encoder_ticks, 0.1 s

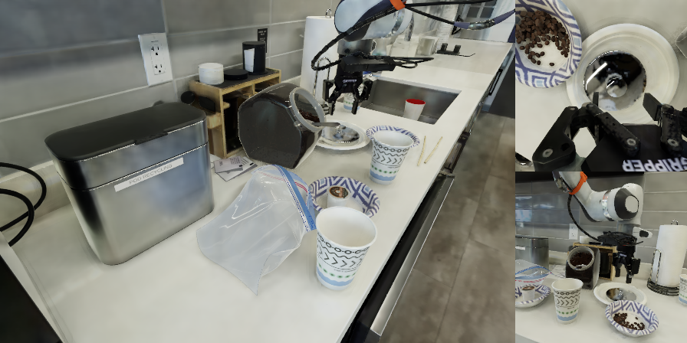R joints -6 35 3 -85 -2 121 17, 713 -49 90, 0 0 -100, 34 94 0, 69. Camera 84 562 408, 75 -38 -54, -45 -89 1
1976,2451,2083,1086,2020,3424,2245,69

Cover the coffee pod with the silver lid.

1977,2454,2083,1081,2021,3431,2246,69
